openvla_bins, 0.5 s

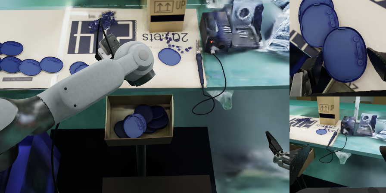R 330 70 718, -28 -67 69, 96 -25 15, 100. L -133 -65 1018, -35 10 93, 76 -55 34, 64. Camera 845, 0 -53 -85

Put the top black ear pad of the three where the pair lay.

128 128 128 128 128 128 255 202 110 135 128 174 203 115
